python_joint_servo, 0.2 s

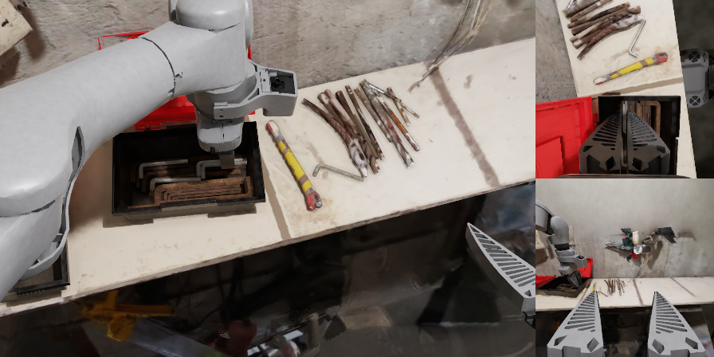R joints -128 3 9 -164 5 -16 7, 342 -259 220, 94 1 -34, 1 -100 1, 119. L joints -32 10 107 -58 -20 40 -58, 610 44 28, 11 -1 -99, -99 10 -11, 9. Camera 64 83 874, 51 -9 -86, -18 -98 0
right.servo_j([-2.235, 0.059, 0.158, -2.868, 0.091, -0.280, 0.116])
right.gripper.move(0.119)
left.servo_j([-0.559, 0.168, 1.859, -1.005, -0.343, 0.703, -1.019])
left.gripper.move(0.009)

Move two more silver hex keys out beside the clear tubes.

left.servo_j([-0.605, 0.200, 1.856, -1.082, -0.356, 0.744, -1.040])
left.gripper.move(0.002)
